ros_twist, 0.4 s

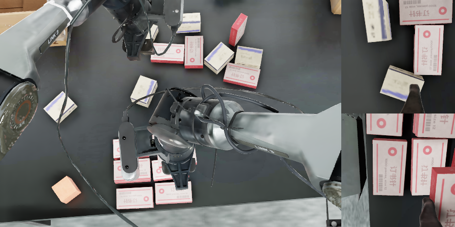R 169 13 82, 0 2 -100, 100 7 0, 38. L 394 55 107, 7 -22 -97, -99 9 -9, 56. Camera -3 -1 853, 31 3 -95, -3 -100 -4

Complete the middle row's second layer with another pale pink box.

right_twist: {linear: {x: -0.019, y: 0.016, z: -0.036}, angular: {x: 0.02, y: 0.00, z: -0.04}}
right_gripper: {position: 0.031}
left_twist: {linear: {x: 0.014, y: -0.025, z: -0.032}, angular: {x: 0.00, y: 0.00, z: -0.02}}
left_gripper: {position: 0.056}
